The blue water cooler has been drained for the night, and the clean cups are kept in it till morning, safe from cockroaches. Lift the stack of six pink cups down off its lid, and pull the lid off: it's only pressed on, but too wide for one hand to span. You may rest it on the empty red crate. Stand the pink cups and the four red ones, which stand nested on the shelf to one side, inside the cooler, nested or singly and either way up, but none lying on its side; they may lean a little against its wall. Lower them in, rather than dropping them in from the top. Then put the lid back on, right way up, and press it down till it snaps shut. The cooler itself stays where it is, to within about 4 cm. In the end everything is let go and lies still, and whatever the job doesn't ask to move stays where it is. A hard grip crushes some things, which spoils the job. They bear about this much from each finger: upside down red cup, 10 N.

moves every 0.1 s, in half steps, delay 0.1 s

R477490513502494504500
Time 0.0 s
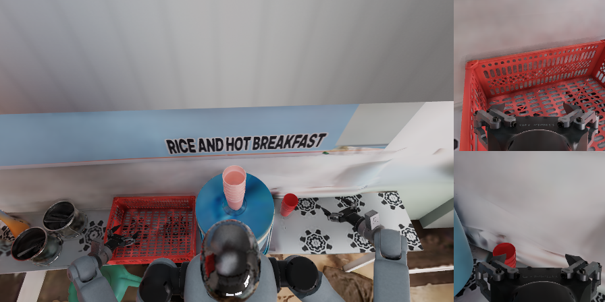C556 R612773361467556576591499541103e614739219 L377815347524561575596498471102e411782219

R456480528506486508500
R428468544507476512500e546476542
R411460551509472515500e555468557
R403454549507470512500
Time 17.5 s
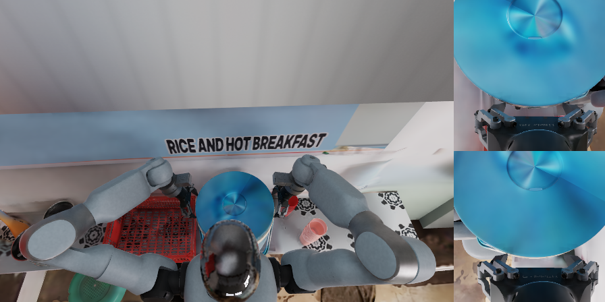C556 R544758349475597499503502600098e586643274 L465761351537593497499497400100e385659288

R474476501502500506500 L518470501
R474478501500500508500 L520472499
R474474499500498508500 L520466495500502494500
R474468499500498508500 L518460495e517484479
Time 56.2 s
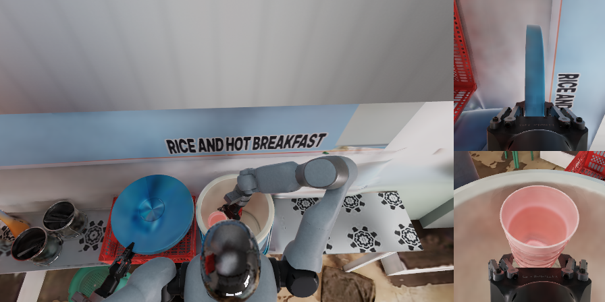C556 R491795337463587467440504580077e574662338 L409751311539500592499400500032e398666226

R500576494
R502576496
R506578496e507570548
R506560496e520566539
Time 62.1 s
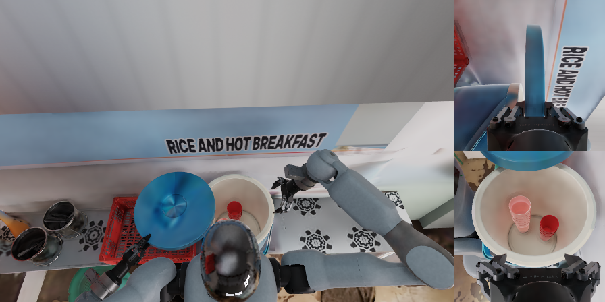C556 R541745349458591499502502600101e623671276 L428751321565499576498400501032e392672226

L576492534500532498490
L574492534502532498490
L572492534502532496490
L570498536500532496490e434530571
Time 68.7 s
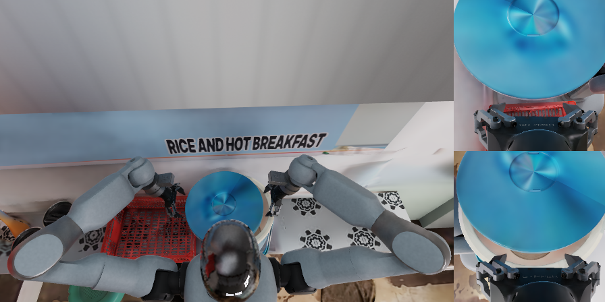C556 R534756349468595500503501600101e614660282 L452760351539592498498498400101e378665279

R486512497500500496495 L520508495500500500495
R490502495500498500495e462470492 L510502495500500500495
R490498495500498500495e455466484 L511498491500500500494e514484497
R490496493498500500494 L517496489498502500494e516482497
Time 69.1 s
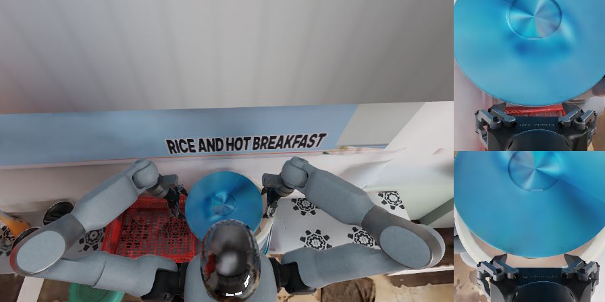C556 R532759349471596500503501600099e605653283 L454762351538592499499499400099e379664281

R490496493500500502495 L517496489498502498495
R490496495500500504495e490494493 L517496491498502496495
R488496495500498504507e490494495 L517496491498502494507
R488496497 L517496491498502494500
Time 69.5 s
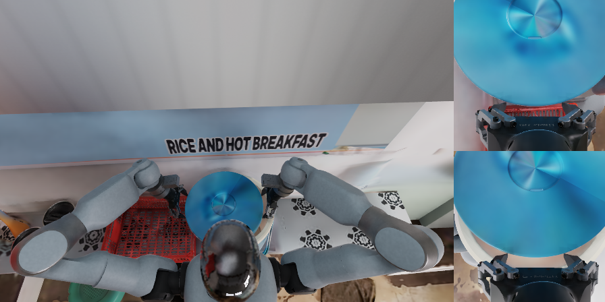C556 R532759349472596500503501600098e602651282 L454762351537593499499499400098e381662281

R488496497 L517496491
R488496495 L515496491
R488496495 L515496491
R488496495 L515496491
R488488497 L514486493
R486478497 L516476495
R492466500 L524462497
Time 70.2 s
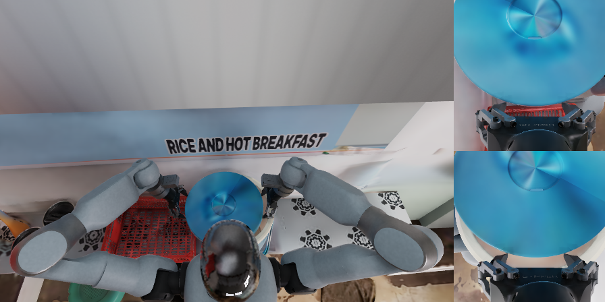C556 R533758348473596500503501600098e600650280 L454761350537593498499498400097e381662280

R496458500e476486469 L530454498
R506468498e480488467 L542466498
R512482497 L548480497e526476507
R508488494 L546486494e526476507
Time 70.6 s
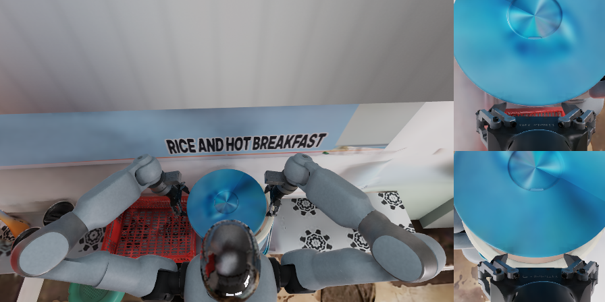C556 R537753349474597500503500600098e598648276 L458756351537593498499499400097e384659280

R494490496498498506500 L532490494
R492490496498498506500 L530490494
R496492494500498506500 L534490494
R496492494500498506500e499500488 L534490494
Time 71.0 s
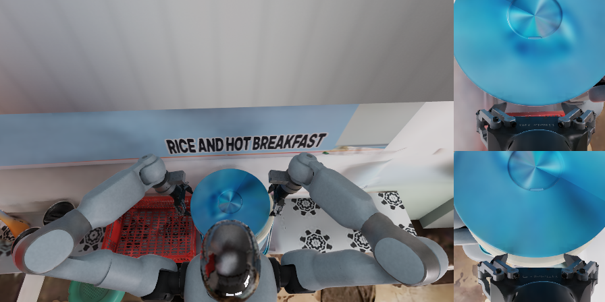C556 R539753349474597500503501600098e599649275 L461755351537593499499499400097e387657281

R492494494500498506500e496498492 L530492492e520484501
R490494493500498506500 L530490492e522482499
R490492493500498506500 L530490492
R492492494500498506500 L530490494498502494500
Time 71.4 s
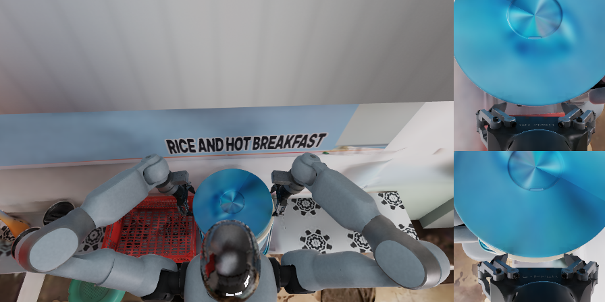C556 R542753348474597500504501600097e599649273 L463755350536593498499499400097e390654281

R490494495500498506500 L530490494500502494506
R486494495500498508500 L524490493500502494500
R482494495498498508500 L522490493498502494500
R482494495498498506500 L522488495498502494500
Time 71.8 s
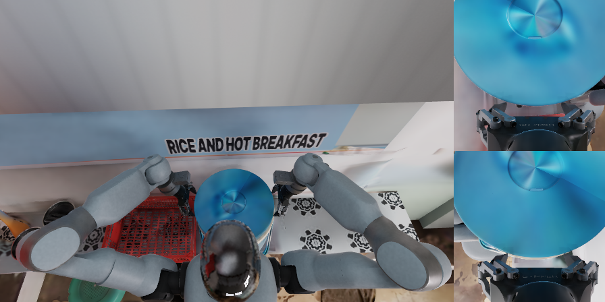C556 R543753348473596500504501600097e599649272 L464755350536593498499499400097e391653282

R482492497 L522488495500502494500
R480492497 L520488495500502494500
R480492495 L520490495500502494500
R480494495500498506500 L520490493498502494500
R480494495500498506500 L520490493498502494500
R480492495500498506500 L520490495498502494500
R480492495500498506500 L522490495500502494500
R480492495500498506500 L522490493500502492500
R480494495500498506500 L520490493500502492500
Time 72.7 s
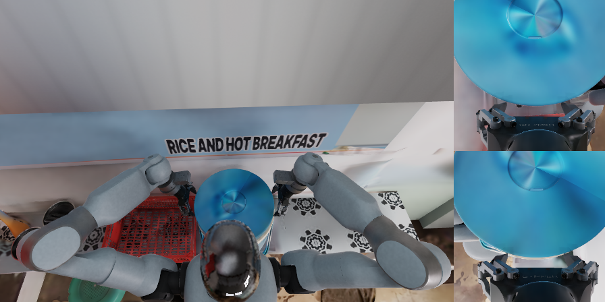C556 R543753348474596500504501600097e599649273 L464755350536593498499499400096e391653282

R480494495500498506500 L520488495498502492500
R480494495500498506500 L522488495498502494500
R480494495500498506500 L522490495498502494500
R480494495500498506500 L522490493500502494500
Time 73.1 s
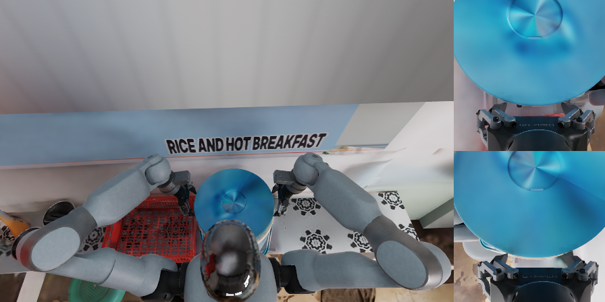C556 R543753348474596500504501600097e599649273 L464755351536593498500498400096e391653282

R480492495500498506500 L522490493500502492500
R480492495500498506500 L522488493498502492500
R480492495500498506500 L520488493498502492500
R480494495500498506500 L520490493498502494500
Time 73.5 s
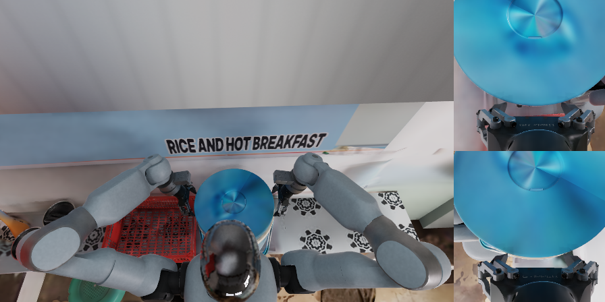C556 R543753348474596500504501600097e599649273 L464755350536593499500499400096e391653282

R480494495500498506500 L522490495498502494500
R480492495500498506500 L522490495498502494500
R480492495500498506500 L522490493498502492500
R480492495500498506500 L522488493500502492500
R480492495500498506500 L520488493500502492500
R480494495500498506500 L520490493498502492500
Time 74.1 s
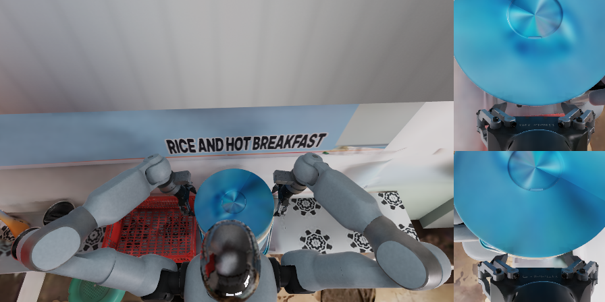C556 R543753348474596500504501600097e599649273 L464755351536593499500499400096e391653282

R480494495500498506500 L522490493498502494500
R480494495500498506500 L522490493498502494500
R480492495500498506500 L522490495498502494500
R480492495500498506500 L522490495498502492500
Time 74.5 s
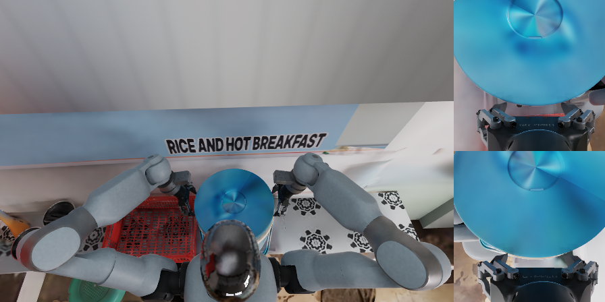C556 R543753348474597500504501600097e599649273 L464755351535594499500499400096e391653282

R480492495500498506500 L522490493500502492500
R480494495500498506500 L522488493500502492500
R480494495500498506500 L520488493498502492500
R480494495500498506500 L520488493498502492500
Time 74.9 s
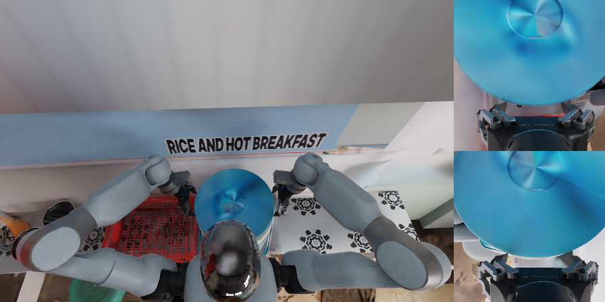C556 R543753348474597500504501600097e599649272 L464755350536593499500499400095e391653282

R480492495500498506500 L522490495498502494500
R480492495500498506500 L522490495500502494500
R480492495500498506500 L522490495500502492500
R480494495500498506500 L522488493498502492500
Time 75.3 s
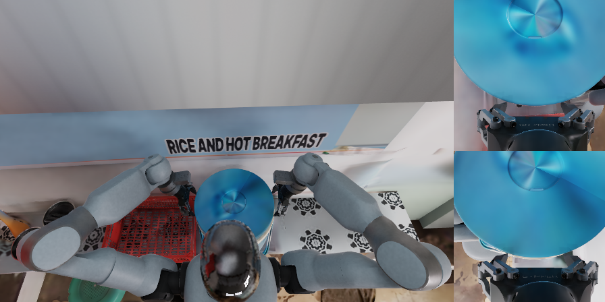C556 R543753348474597500504501600097e599649272 L464755350535593499500499400095e391653282

R480494495500498506500 L520488493498502492500
R480494495500498506500 L520488495500502494500
R480494495500498506500 L522488495500502494500
R480494495500498506500 L522490495500502492500
R482504495500498506500 L524500497498502492500
R486514493498498506500 L526510499498502492500
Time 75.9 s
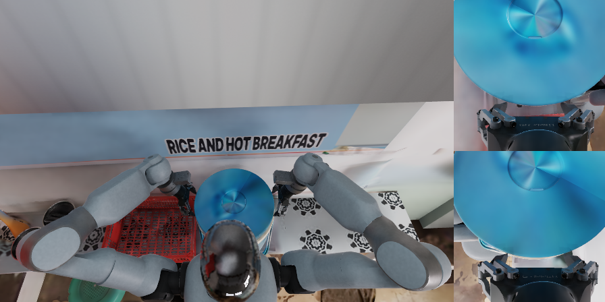C556 R543753349474597501504500600097e600649273 L464756351536593499500499400095e391653282

R486510491498498506500 L522506497498504492500
R484508491498498506500 L520502495500502494500
R484510493500496506500 L518504497500502494500
R484510491498496508500 L516506495498502494500
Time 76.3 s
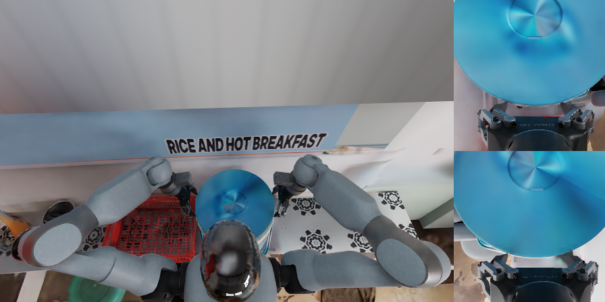C556 R544756349474597500504501600097e600650274 L465758351536593499500499400094e391654284

R484508491498496508500 L514504495498502494500
R484506495500498506500 L516500499500502494500
R484506495 L514502501502502494500
R486506495 L512506501502502494500
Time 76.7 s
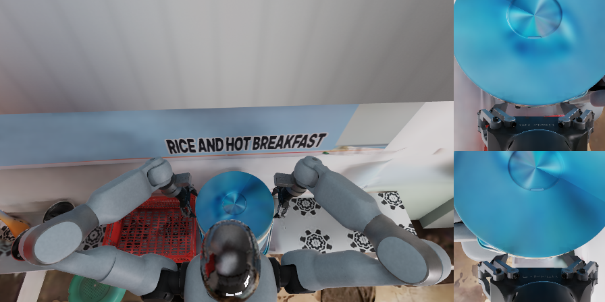C556 R544758348473596500504501600097e601650275 L465760350537593498500498400094e391654285

R486508493 L512506499
R486504495 L514500499e504498504
R486502495 L514500499
R486502495 L514498499
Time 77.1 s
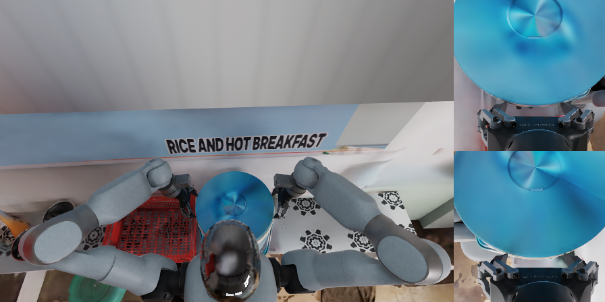C556 R544759348473596500504501600098e601650275 L465761351537593498499498400095e390654285

R486502495 L512498499
R486500495 L512498499
R486500495 L514498499
R486500495 L512498499
R486500495 L512498499
R486500495 L512498499
R486500495 L512498499
R486500495 L512498499
R486500495 L512498499
R486500495 L512498499
R494498498 L504496498
R504498498 L496496500
R514494501500498504514 L488492501500502498514
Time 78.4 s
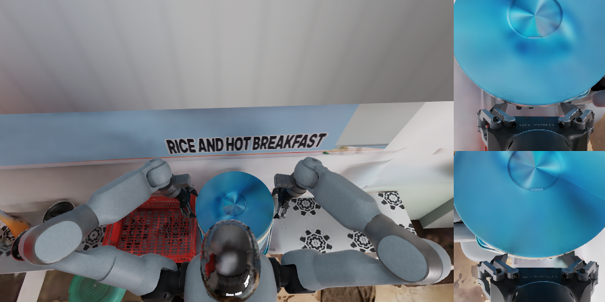C556 R544759348471596500503501600097e602651274 L465761350539592498499498400093e390654284

R522490503500500502505 L482490505500500500508
R526460505 L472464507500498498506
R530434504 L464438506
R530426510 L465430512
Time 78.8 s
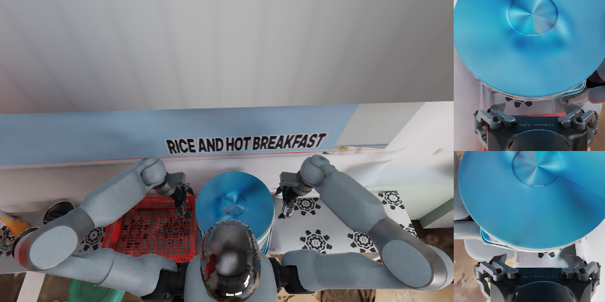C556 R549752348470595498502503600101e603652271 L459755350539592497498497400101e388655280

R528432509 L467436510e485512471
R518460507 L481464509e487512487
R508486506 L496486508
hold
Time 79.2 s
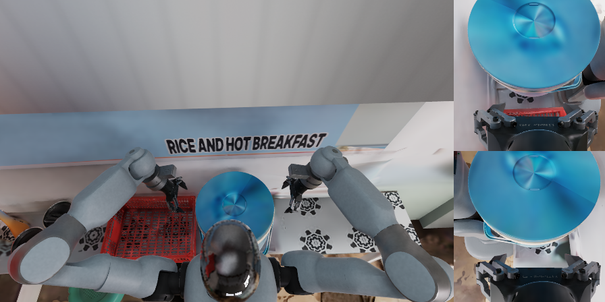C556 R552743349470595499503502600101e602652266 L455747351539592498499498400101e387656276

hold
hold
hold
hold
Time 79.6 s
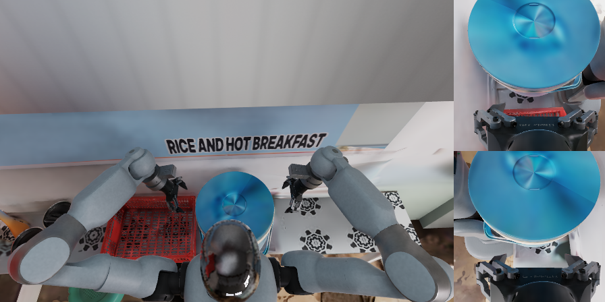C556 R552743349470596499503502600101e602652266 L455747351539592498499498400101e386657276

hold
hold
hold
hold
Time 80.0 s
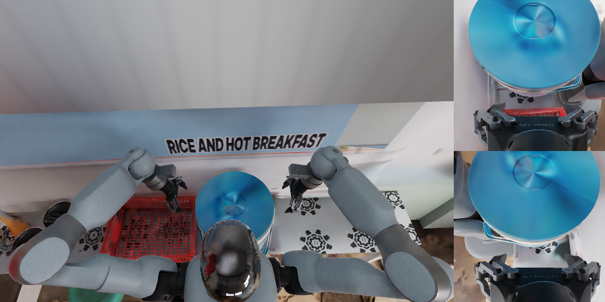C556 R552743349470596499503501600101e602652266 L455747351539592498499498400101e386657276

hold
hold
hold
hold
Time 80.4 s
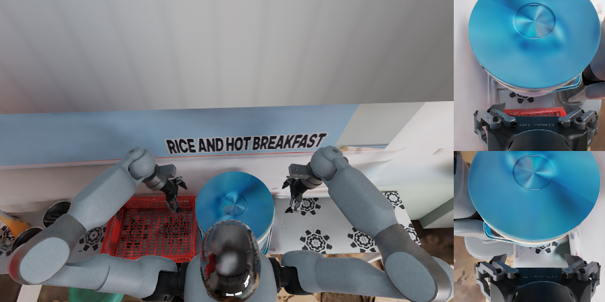C556 R552743349470596499503501600101e602652266 L455747351539592498499498400101e386657276

done
